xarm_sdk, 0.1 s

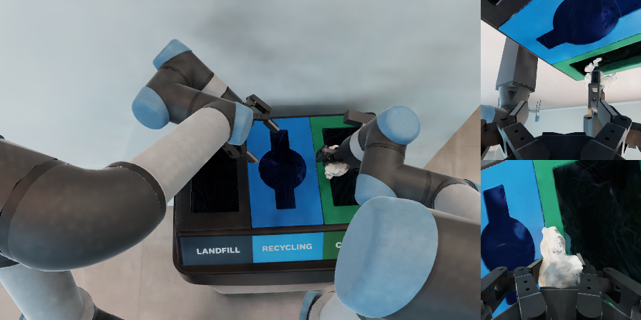R 437 -187 60, 16 23 -96, -15 -96 -25, 34. L 440 -9 172, -45 -69 -57, 84 -54 0, 85. Camera -1 40 1007, 44 1 -90, -2 -100 -2
right.set_servo_cartesian([436.9, -187.2, 59.7, -165.4, -6.8, -10.7])
right.set_gripper_position(335)
left.set_servo_cartesian([440.3, -8.5, 171.5, -179.6, 55.1, 57.4])
left.set_gripper_position(848)

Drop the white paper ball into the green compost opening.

right.set_servo_cartesian([438.9, -234.9, 49.7, -177.5, -1.6, -0.6])
right.set_gripper_position(0)
left.set_servo_cartesian([440.3, -8.6, 171.6, -179.7, 55.0, 57.3])
left.set_gripper_position(850)
